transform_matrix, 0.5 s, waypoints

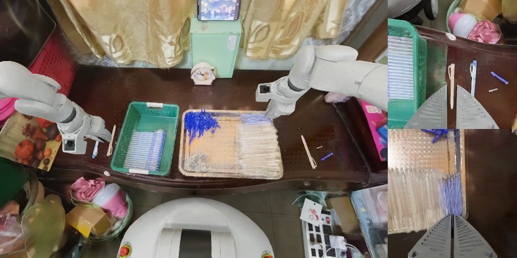R 661 -269 59, 16 0 -99, 99 -3 16, 2. L 526 375 49, 14 1 -99, -5 100 0, 18. Camera 241 -4 722, 46 5 -89, 6 -100 -2
right matrix: 0.031 0.987 0.158 0.661 1.000 -0.031 -0.002 -0.269 0.003 0.158 -0.987 0.059; gripper: 0.002
left matrix: -0.989 -0.054 0.137 0.526 -0.053 0.999 0.009 0.375 -0.137 0.002 -0.991 0.049; gripper: 0.018

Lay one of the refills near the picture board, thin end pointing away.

right matrix: 0.139 0.981 0.133 0.647 0.985 -0.151 0.081 -0.246 0.100 0.120 -0.988 0.085; gripper: 0.000
left matrix: -0.984 -0.068 0.168 0.526 -0.072 0.997 -0.022 0.360 -0.166 -0.034 -0.986 0.092
